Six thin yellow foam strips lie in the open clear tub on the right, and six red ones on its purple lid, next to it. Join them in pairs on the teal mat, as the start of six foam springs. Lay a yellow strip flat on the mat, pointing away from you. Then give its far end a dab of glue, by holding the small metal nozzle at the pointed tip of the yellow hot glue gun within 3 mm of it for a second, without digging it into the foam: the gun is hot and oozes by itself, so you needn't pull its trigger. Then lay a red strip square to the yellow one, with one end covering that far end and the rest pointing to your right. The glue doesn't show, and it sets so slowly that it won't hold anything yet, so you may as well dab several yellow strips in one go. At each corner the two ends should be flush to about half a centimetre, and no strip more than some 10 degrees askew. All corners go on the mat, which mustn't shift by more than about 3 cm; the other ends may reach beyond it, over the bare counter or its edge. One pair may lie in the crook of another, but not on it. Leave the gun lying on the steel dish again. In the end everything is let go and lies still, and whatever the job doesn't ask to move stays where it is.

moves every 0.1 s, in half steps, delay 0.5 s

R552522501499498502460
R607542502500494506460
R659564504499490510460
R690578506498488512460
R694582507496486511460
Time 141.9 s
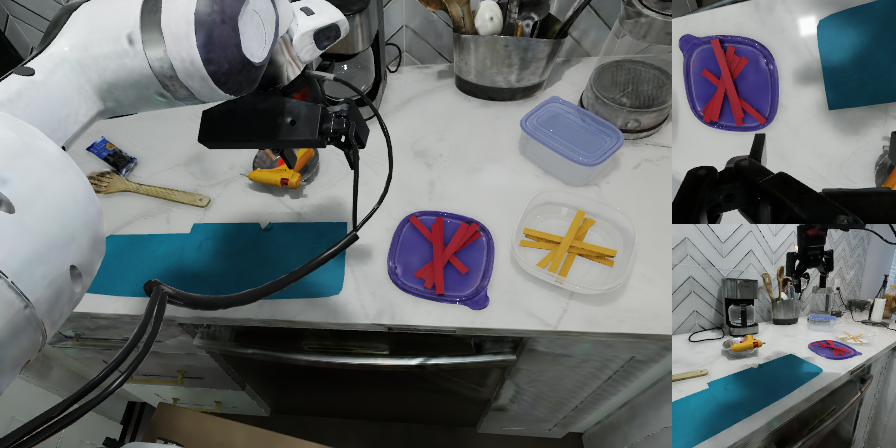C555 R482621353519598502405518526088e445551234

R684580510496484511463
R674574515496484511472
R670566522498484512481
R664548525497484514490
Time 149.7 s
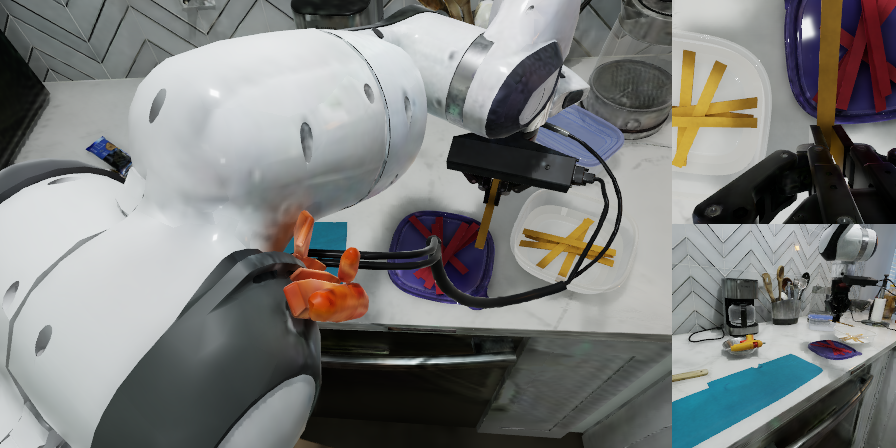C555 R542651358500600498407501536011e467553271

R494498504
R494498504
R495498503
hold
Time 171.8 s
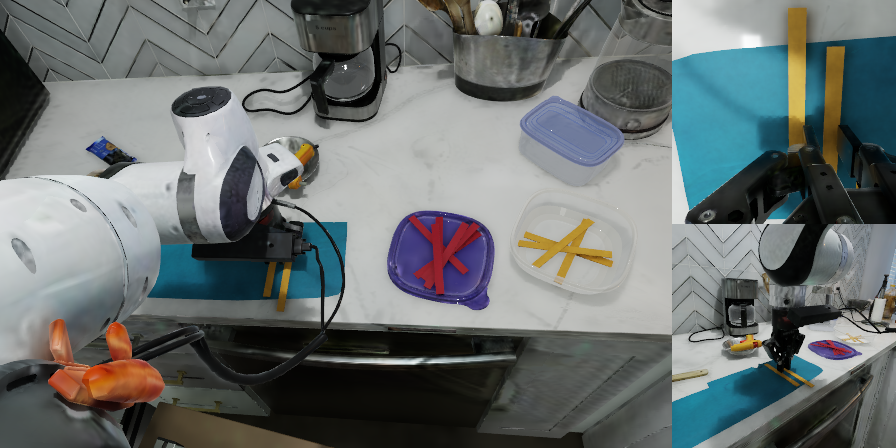C555 R452671349501600500400501508021e448550244

R677486527494530504500
R678484527494530504500
R680482530494532504500
R682482529495532503500
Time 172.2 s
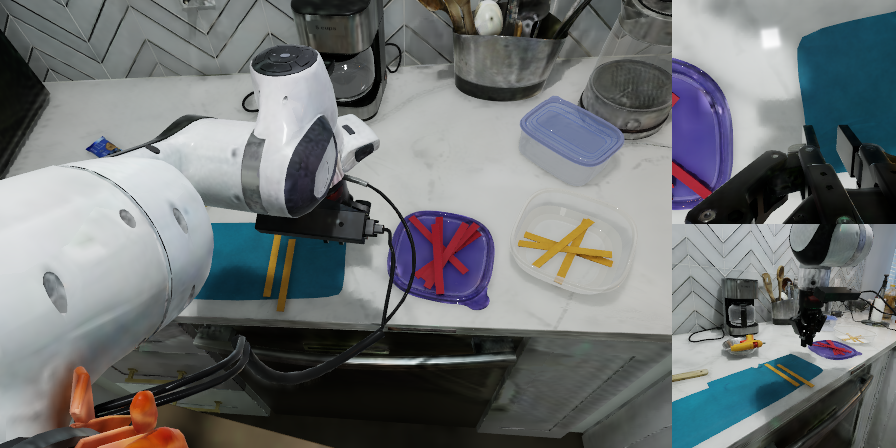C555 R483660351502600502403501522021e450550243

R682484529497532503500
R682484531497532503500
R682484531496534505500
R682482535498534506500
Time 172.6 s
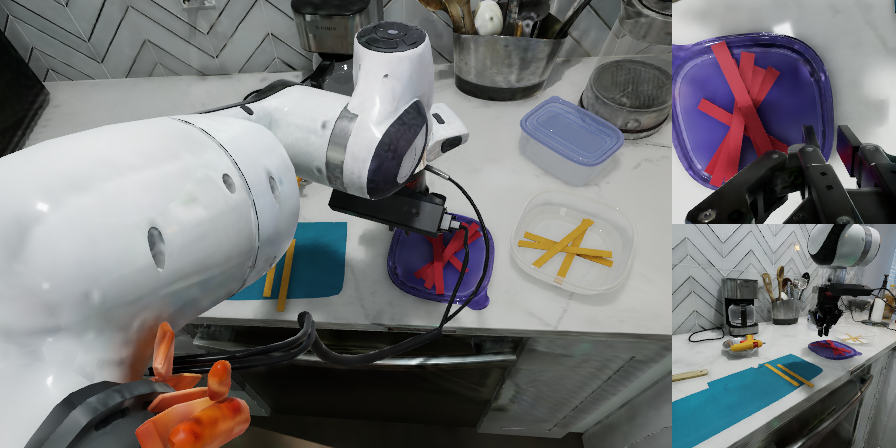C555 R510657352501600502408501540021e455549252

R677482538498534506500
R675484539498534506500
R649488539498532506500
R628490538498530506500
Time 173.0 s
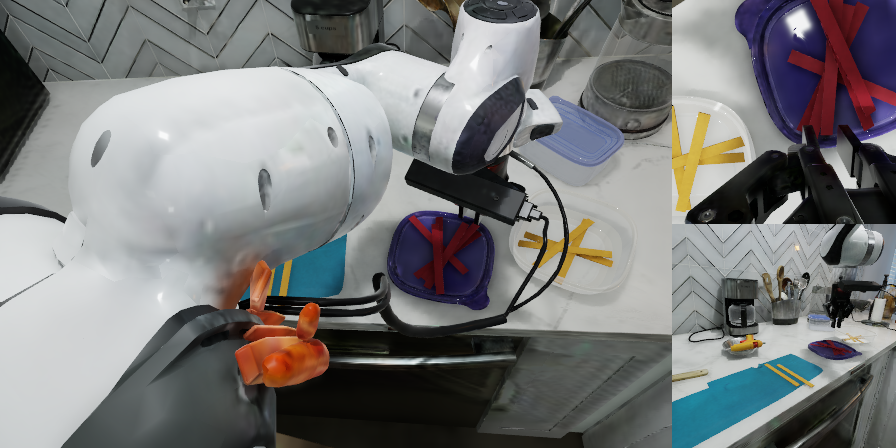C555 R537654354503600501417502556021e464551264

R569494533500520506500
R520498530501512504500
R492496523501506504500
R485492518
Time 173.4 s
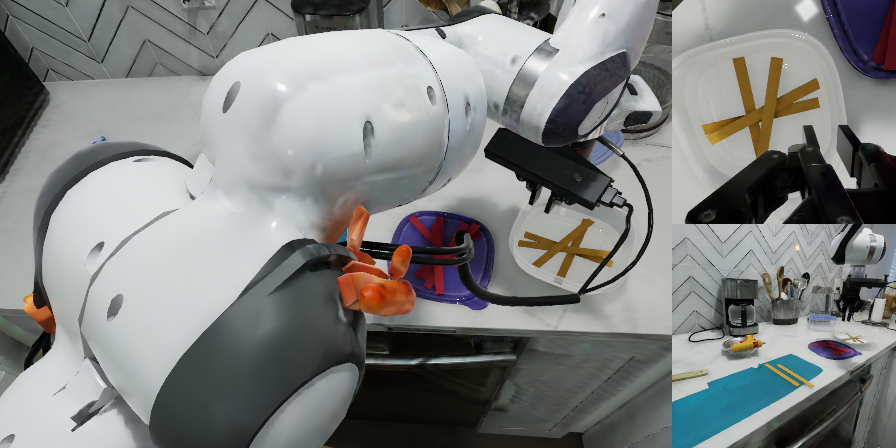C555 R563652355503600500428502569021e474556276

R487490515
R489490513
R490492511
R490492511
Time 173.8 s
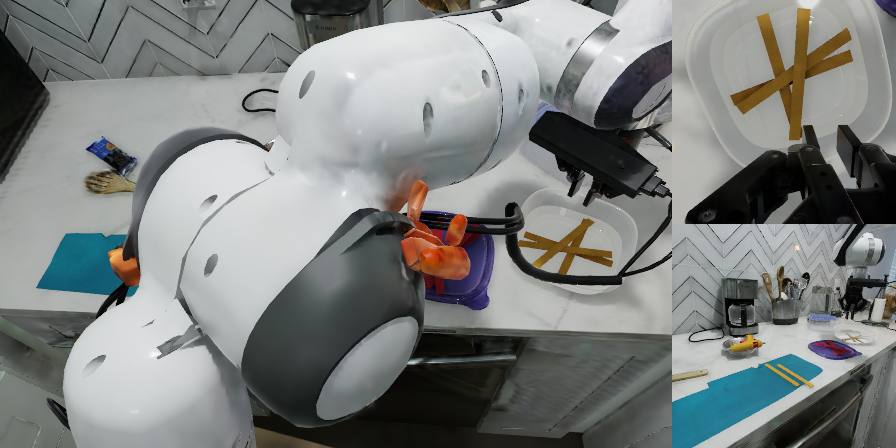C555 R574652357502600499435502576021e482562283

R492492512
R496494507
hold
hold
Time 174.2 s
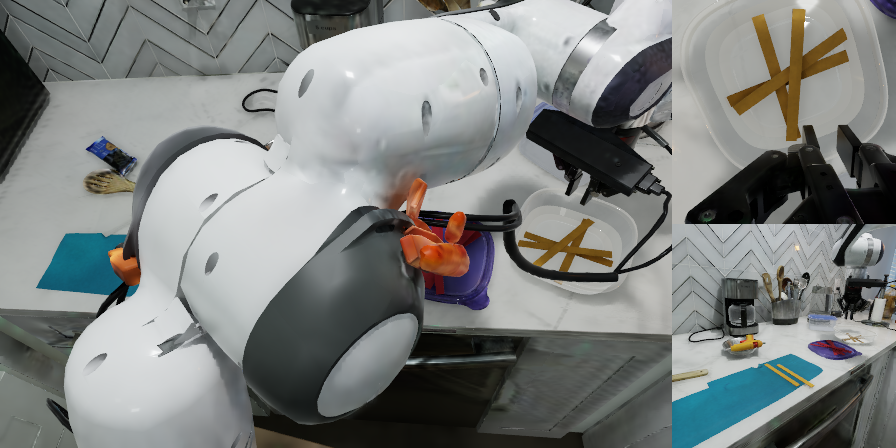C555 R574652358501600499435502576021e481562284

R504504499
R503504499
R502504501
hold
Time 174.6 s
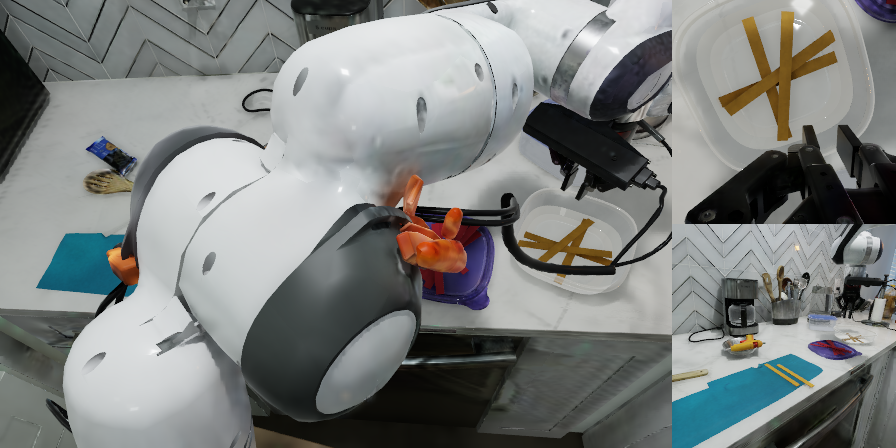C555 R572651360500600500436500577021e481562284

hold
hold
hold
hold
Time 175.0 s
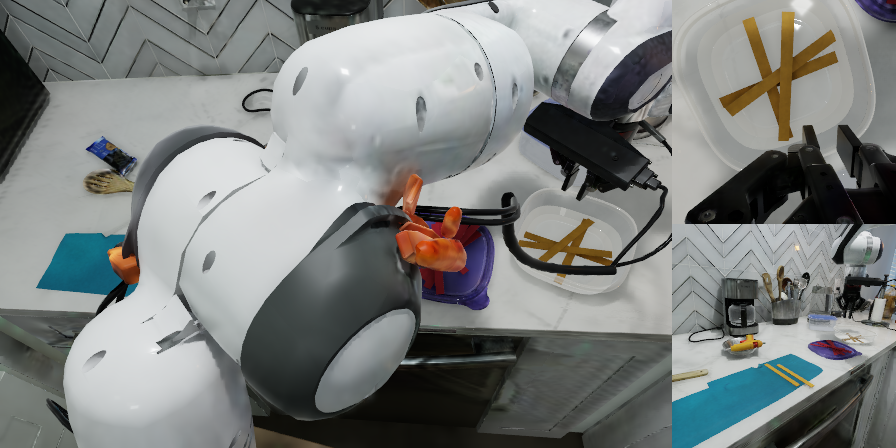C555 R572651359500600500436500577021e481562284

R518548477494504500506
R537598451488510498506
R538614447486510497505
R536612455488510498500
R518584478493504496500
R506556496
R497538503
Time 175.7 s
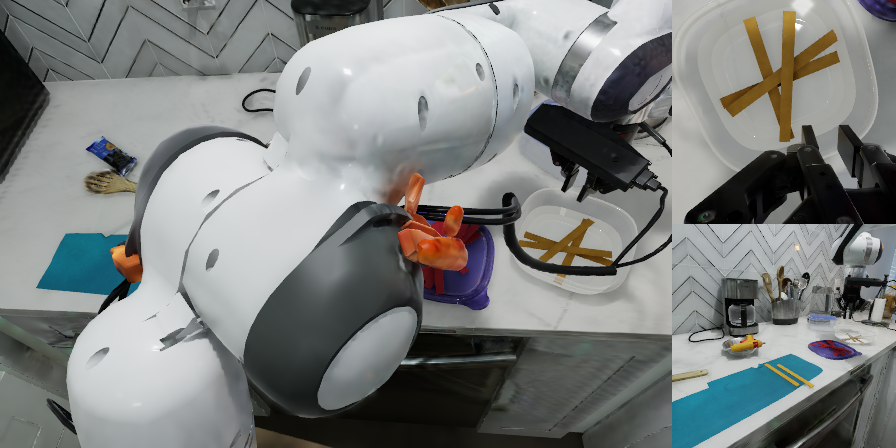C555 R573653358499600498437501577025e482563285

R492530506
R492522504
R493516502
R496510501
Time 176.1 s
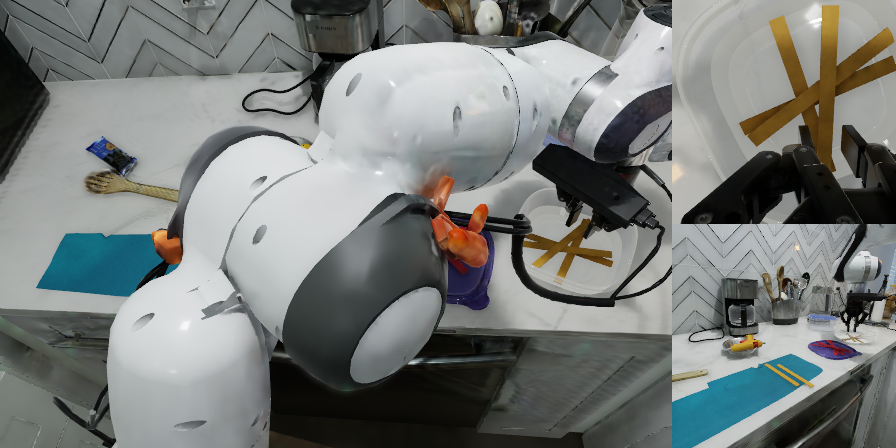C555 R577667353498600493439505579028e486567289

R496506499
R496506499
R495504496
R496500494
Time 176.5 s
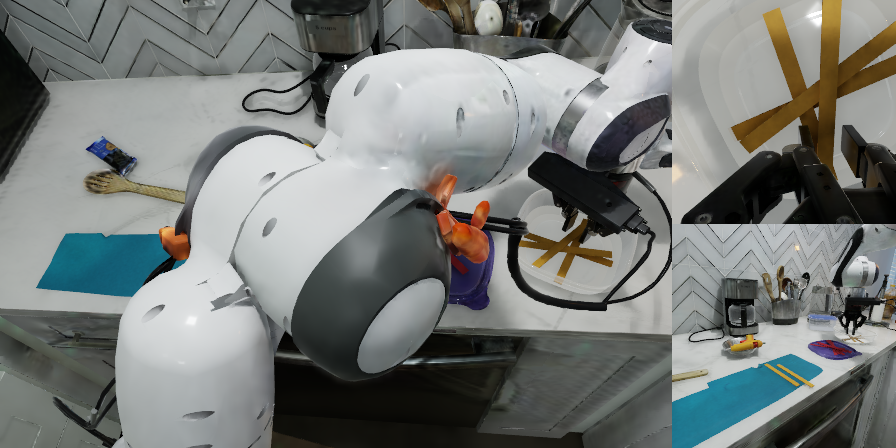C555 R577672354499600492439506579028e486568291

R496496492
R496494492
R496494492
R497496495
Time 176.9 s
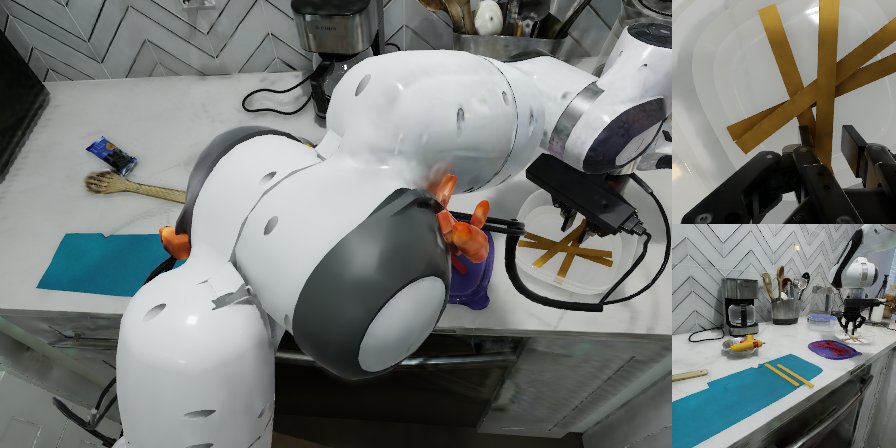C555 R577673354500600492440506580028e486568291

hold
hold
hold
hold
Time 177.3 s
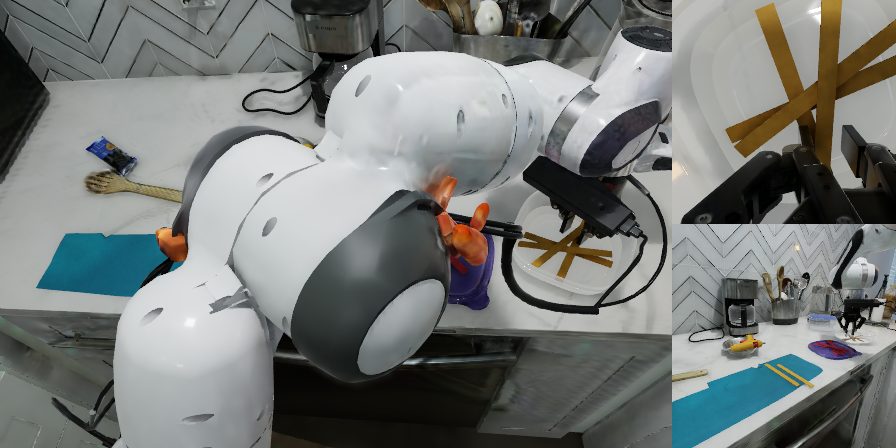C555 R577674354501600492440506580028e486568290

hold
hold
hold
hold
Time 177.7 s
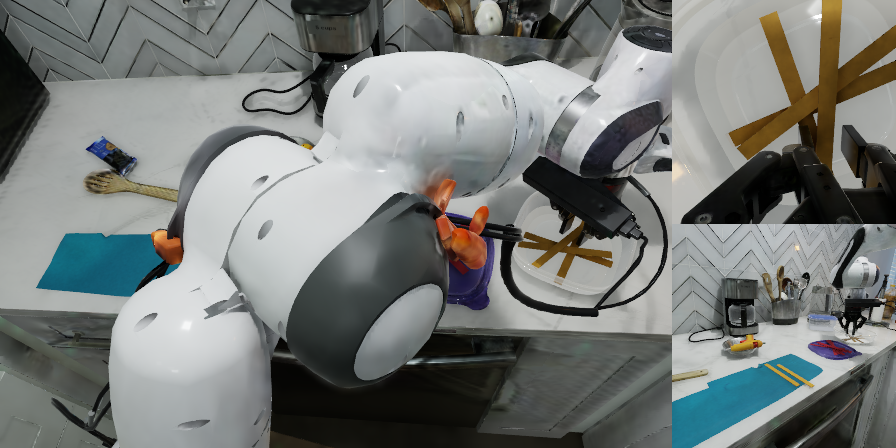C555 R576673353500600493440506580028e486567290

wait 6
R502500501500500500473
R502500501500500500473
R502500501500500500476
R504500501500500500485
R502500501500500500489
R502500501500500500489
R501446503500500500489
R501392503
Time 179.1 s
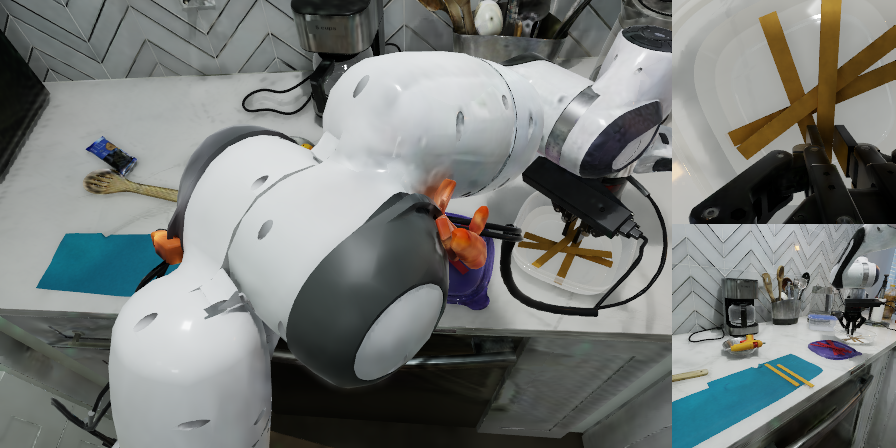C555 R576673353500600493440506580013e486567290

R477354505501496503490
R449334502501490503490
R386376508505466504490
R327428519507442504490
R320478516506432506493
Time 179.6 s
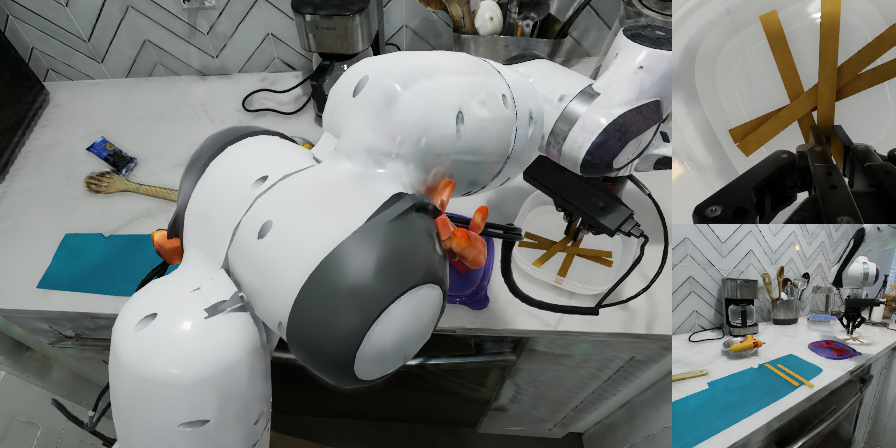C555 R577671354501600493440506579011e485567289

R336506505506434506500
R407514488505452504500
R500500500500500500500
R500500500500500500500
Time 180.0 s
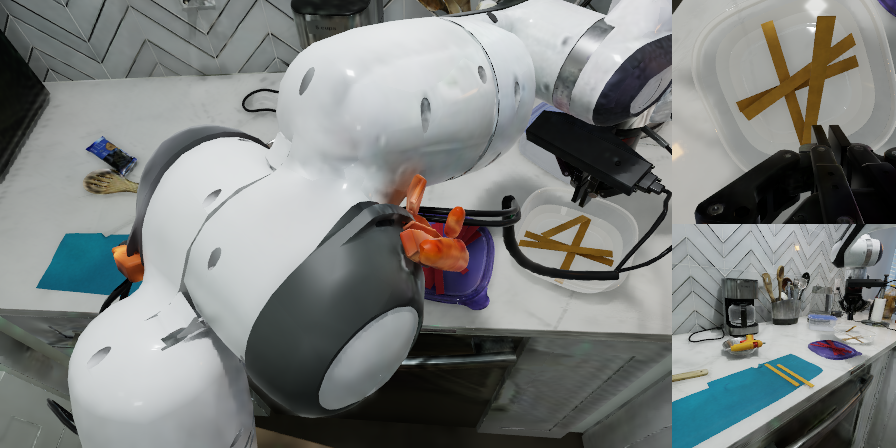C555 R572651357502600496434505575005e480562284

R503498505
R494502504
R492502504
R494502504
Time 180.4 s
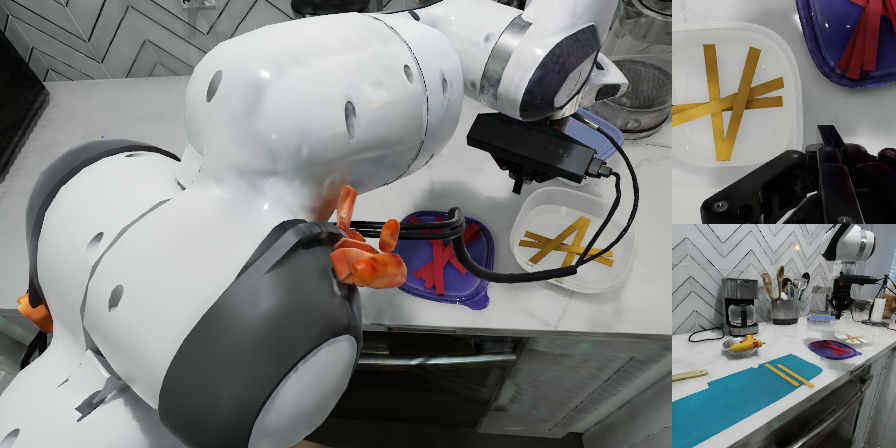C555 R552650361501600498416501555001e472556277

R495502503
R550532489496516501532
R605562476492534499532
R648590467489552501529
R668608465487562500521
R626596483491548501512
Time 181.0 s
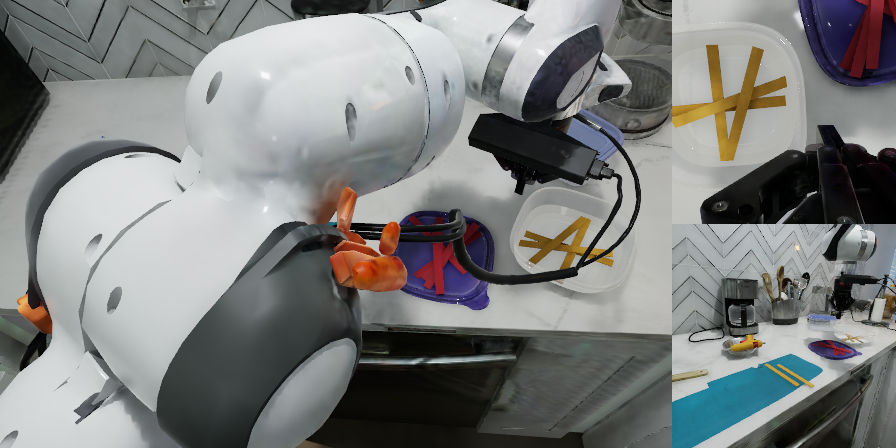C555 R553650361501600499417502556001e473556277

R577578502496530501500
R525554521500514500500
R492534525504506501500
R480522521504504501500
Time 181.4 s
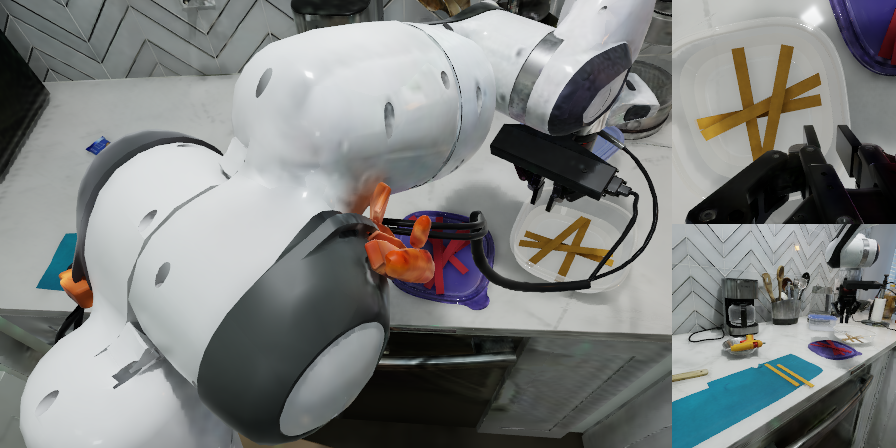C555 R565657356501600495426504568024e477559281

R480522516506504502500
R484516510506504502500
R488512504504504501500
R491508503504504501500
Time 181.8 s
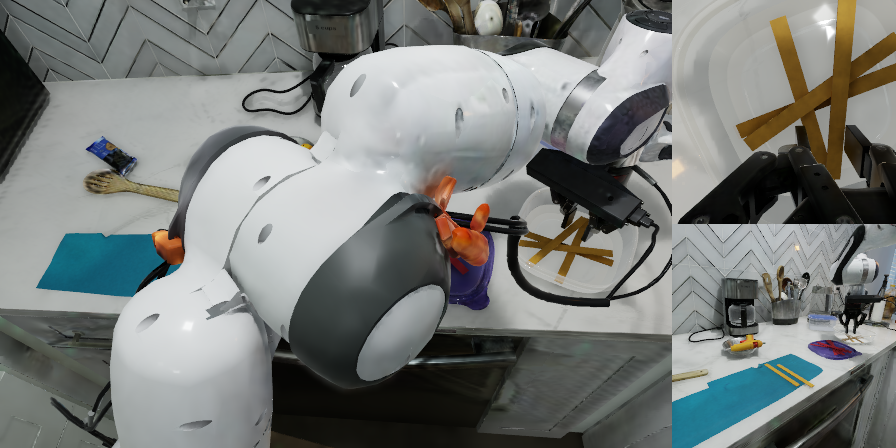C555 R577670354500599490437508577032e486567290

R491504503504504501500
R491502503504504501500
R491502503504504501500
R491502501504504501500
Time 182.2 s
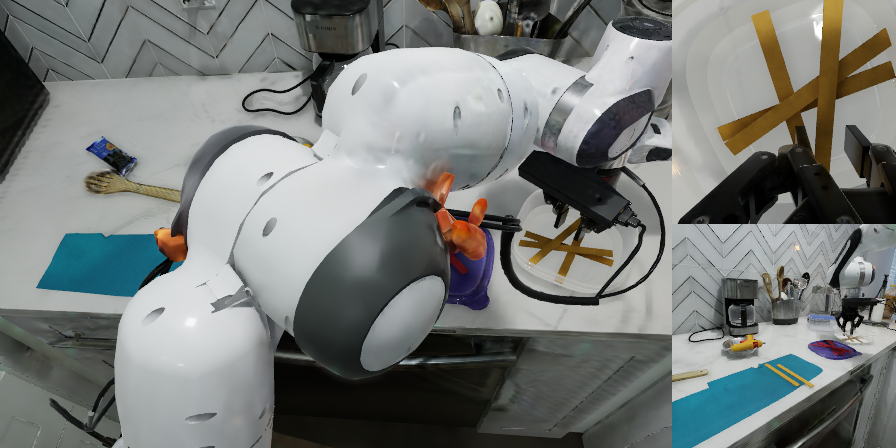C555 R575673356501600490436508577032e486568291

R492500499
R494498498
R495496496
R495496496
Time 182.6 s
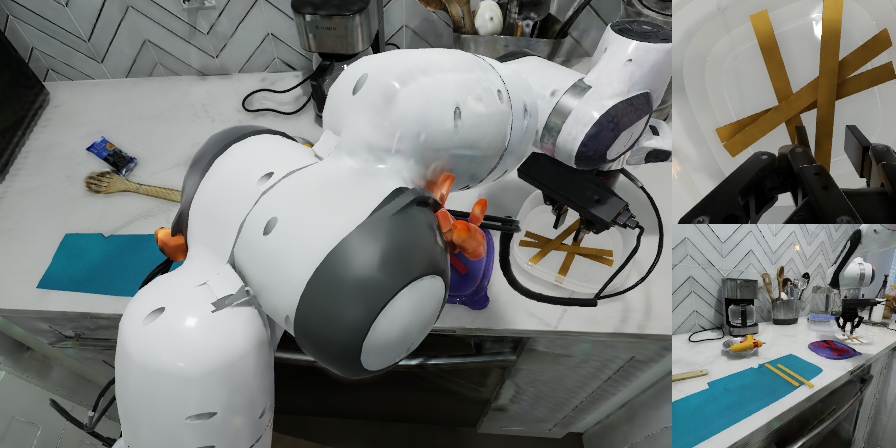C555 R575674356501600490437508577032e486568291

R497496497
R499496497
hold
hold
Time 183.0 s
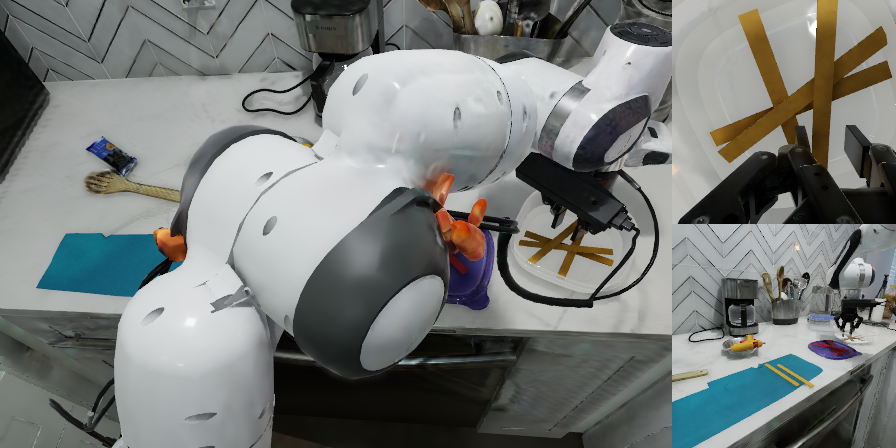C555 R575674356500600492438507578032e486568291

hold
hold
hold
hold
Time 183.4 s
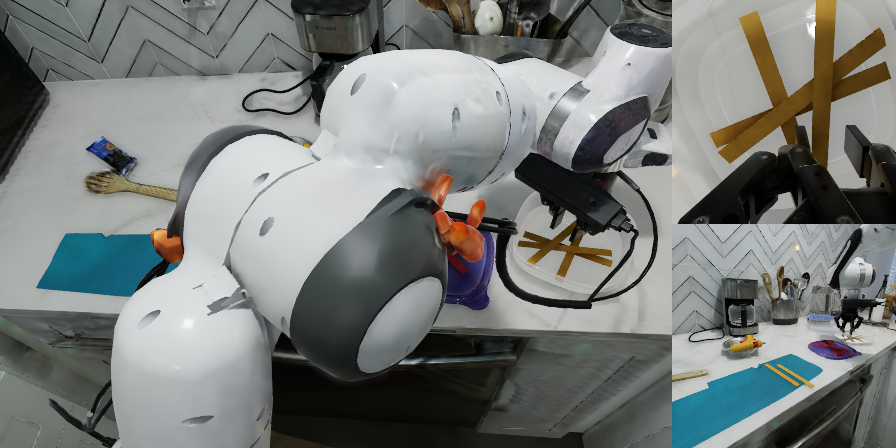C555 R574674356500600492438506578032e486568291

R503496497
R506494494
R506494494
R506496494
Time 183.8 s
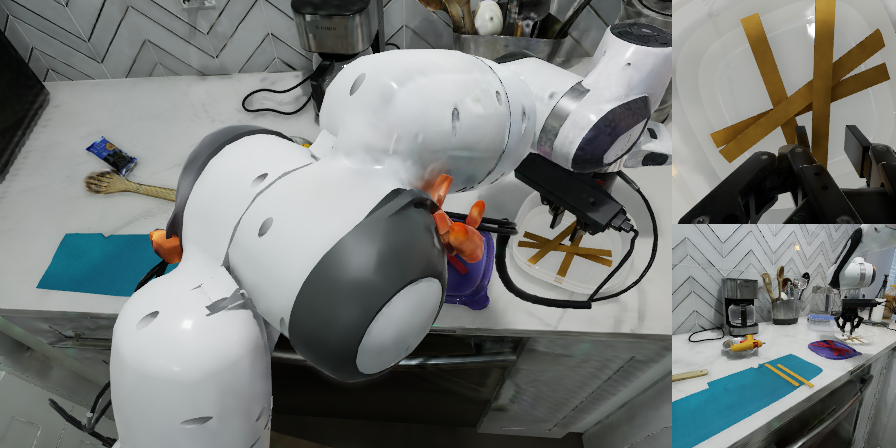C555 R574674356500600492438506578032e486567290

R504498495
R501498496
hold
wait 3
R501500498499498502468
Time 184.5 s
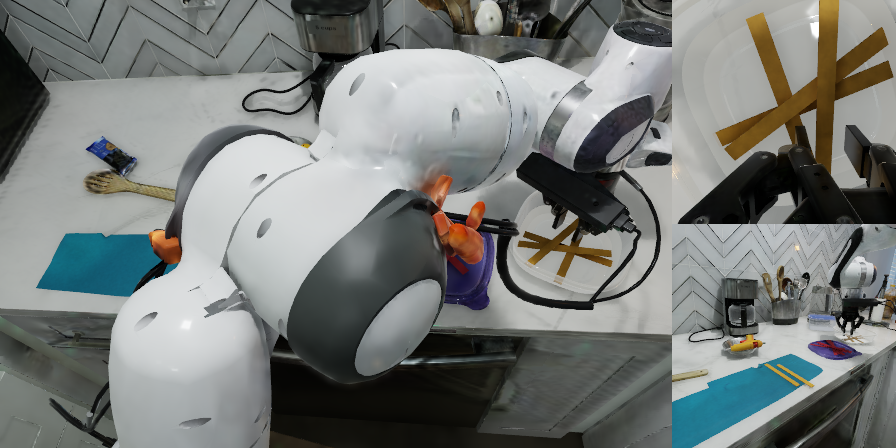C555 R575673356500600492438506579032e485567290

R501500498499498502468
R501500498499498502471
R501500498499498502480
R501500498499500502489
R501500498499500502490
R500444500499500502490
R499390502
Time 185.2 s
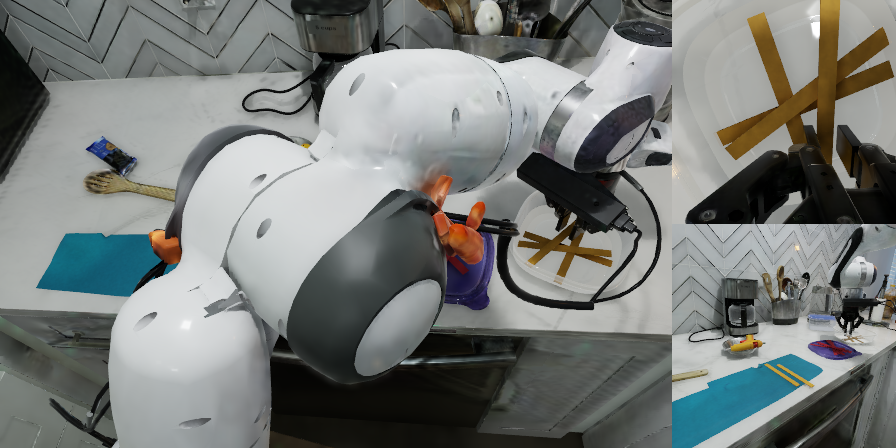C555 R575673355500600492438506578016e485567290

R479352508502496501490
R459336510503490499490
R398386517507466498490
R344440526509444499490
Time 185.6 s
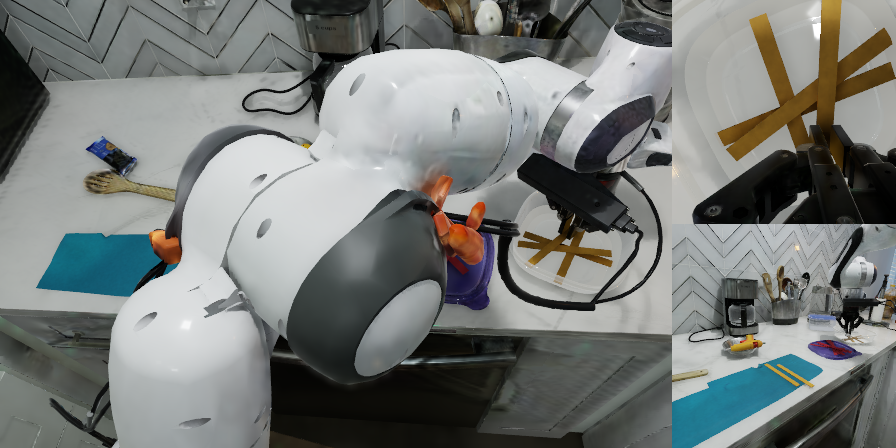C555 R575673355500600492438506578011e485567290

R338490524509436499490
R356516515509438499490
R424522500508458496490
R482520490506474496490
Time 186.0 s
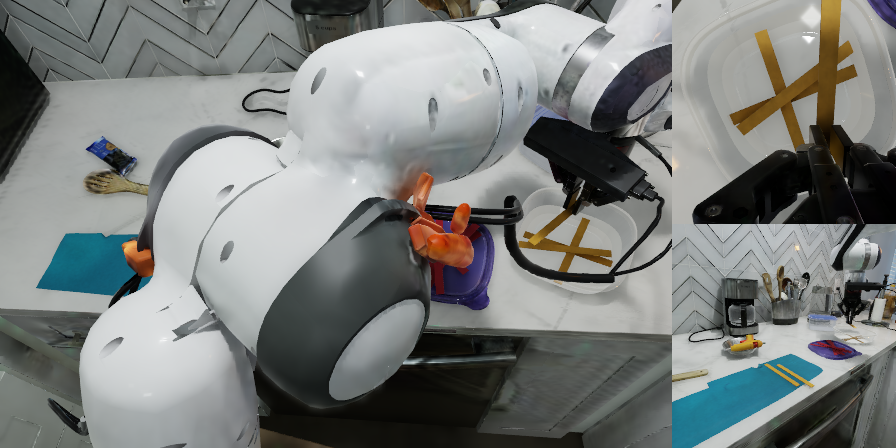C555 R573657356498600493437504577011e483564286

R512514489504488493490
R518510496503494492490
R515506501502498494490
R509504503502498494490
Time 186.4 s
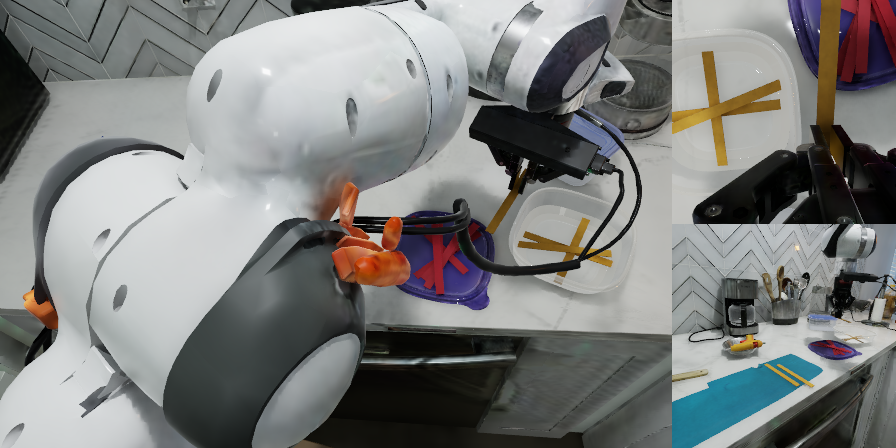C555 R550648361497600498416499555011e472556277

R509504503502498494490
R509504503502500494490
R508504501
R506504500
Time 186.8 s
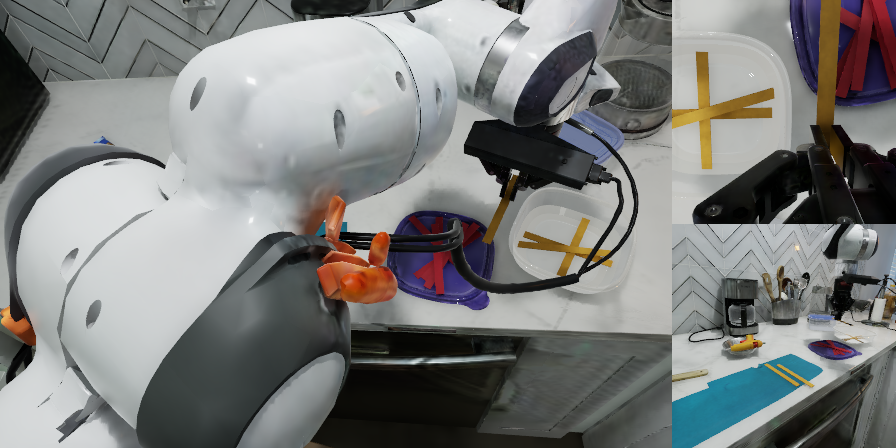C555 R548650359497600499412498548011e471555274

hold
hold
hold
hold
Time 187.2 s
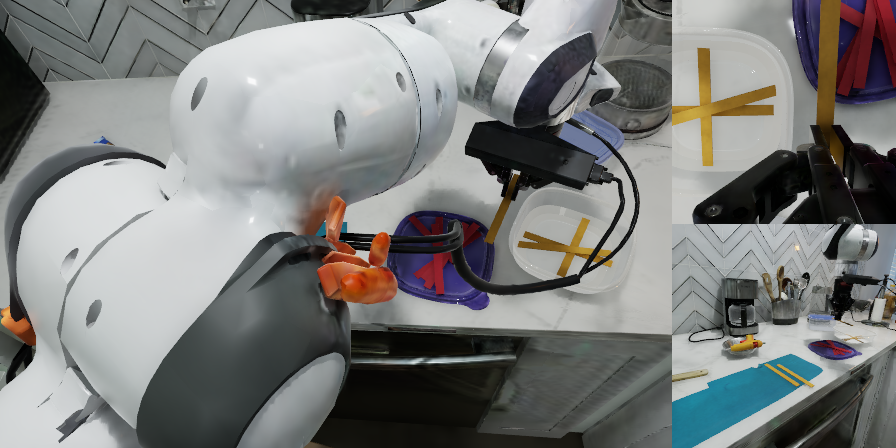C555 R549650360498600499412498548011e471555274

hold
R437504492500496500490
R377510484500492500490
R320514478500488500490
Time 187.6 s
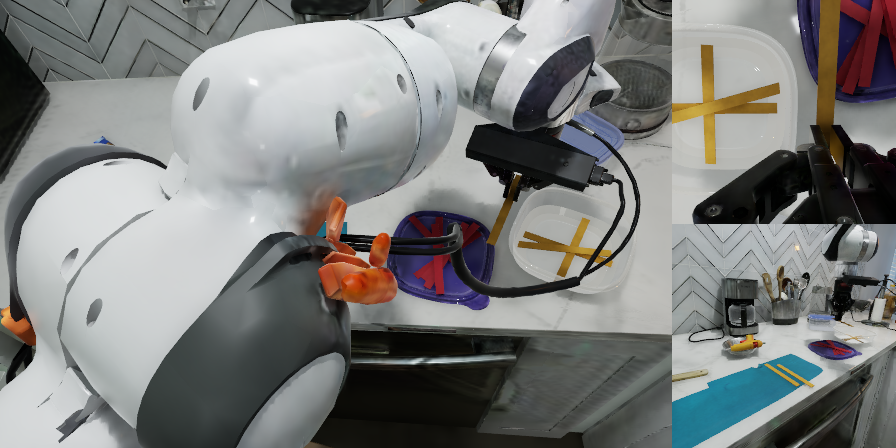C555 R549651360499600500412500547011e470555274

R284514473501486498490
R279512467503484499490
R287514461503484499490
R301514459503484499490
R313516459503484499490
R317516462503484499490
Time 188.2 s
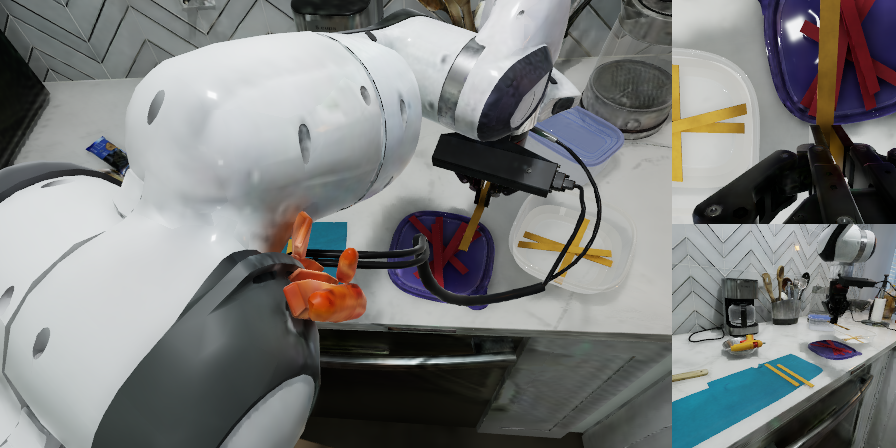C555 R535653359499600498410500544011e465552268

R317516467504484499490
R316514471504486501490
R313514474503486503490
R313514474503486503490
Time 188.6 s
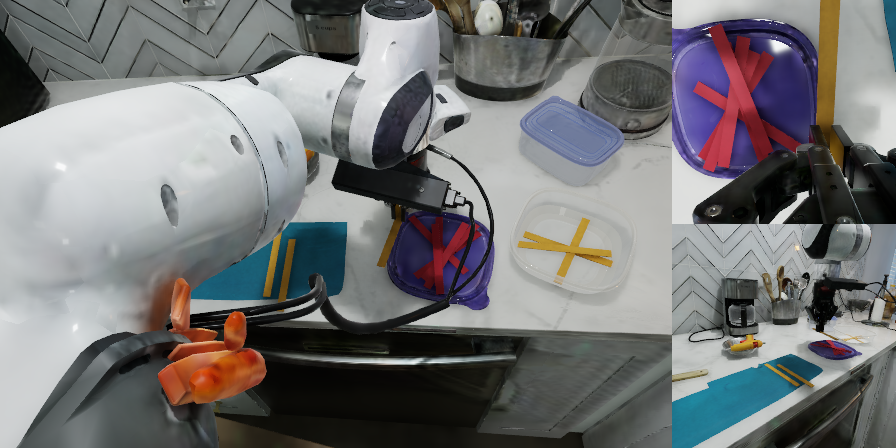C555 R503655356499600498406500535011e455549254

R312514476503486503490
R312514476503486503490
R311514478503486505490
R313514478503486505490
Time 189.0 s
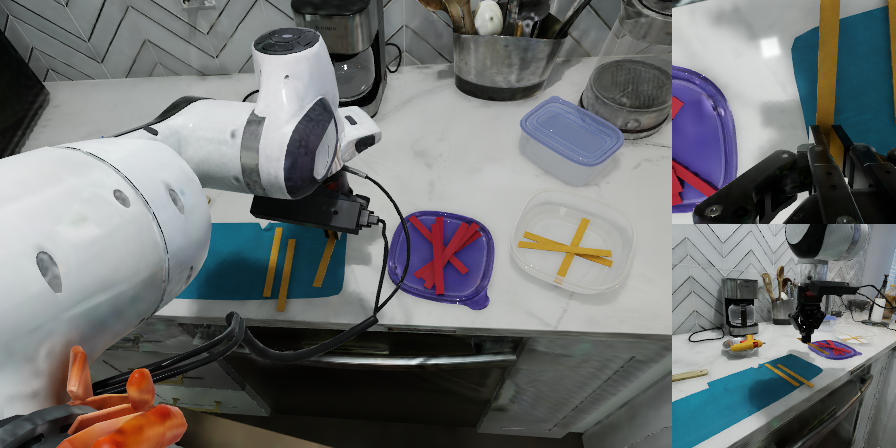C555 R476658351501600498403502526011e449550243

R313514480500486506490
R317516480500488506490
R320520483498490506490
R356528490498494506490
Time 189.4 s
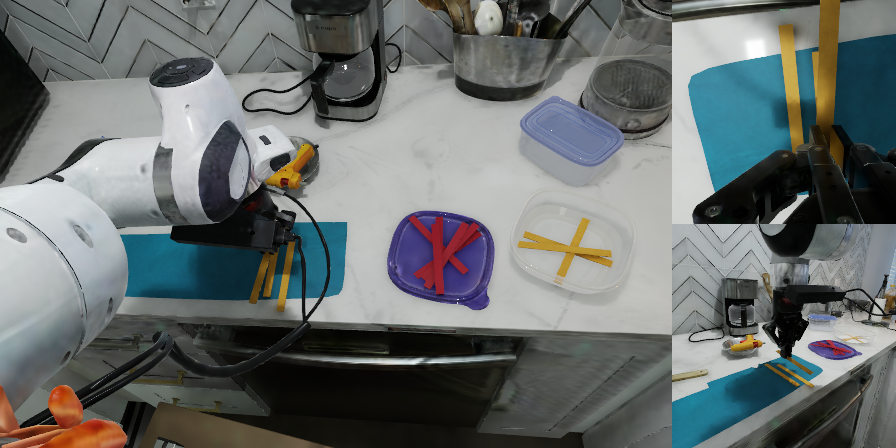C555 R449661347502600499401502517011e446551236

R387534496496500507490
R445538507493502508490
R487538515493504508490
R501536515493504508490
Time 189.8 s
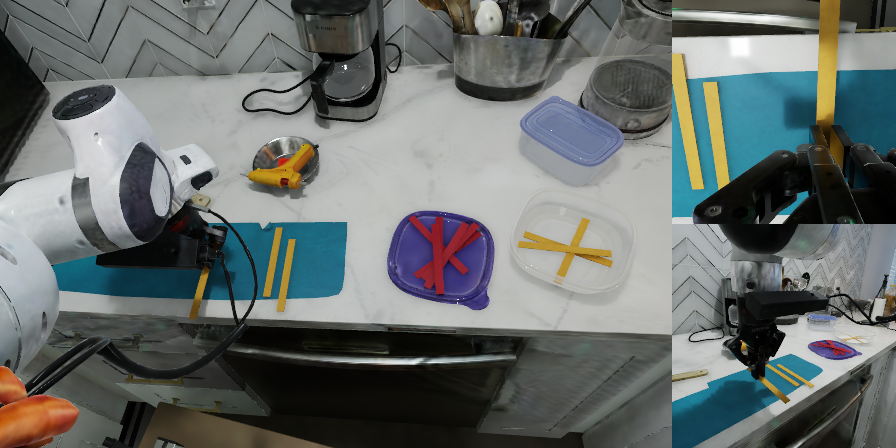C555 R426662344502600501400502509011e445551234

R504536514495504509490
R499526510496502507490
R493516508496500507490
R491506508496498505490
